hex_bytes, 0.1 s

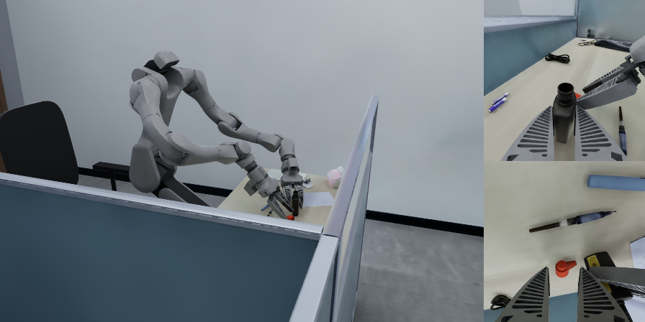R 193 832 1630, 62 76 -22, 48 -14 87, 56. L 236 823 1684, 5 50 -86, -100 0 -6, 39. Camera 869, 0 34 94, 100 0 0

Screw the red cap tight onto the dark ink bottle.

8347F58207FF8107F5866800800800800800800FFF
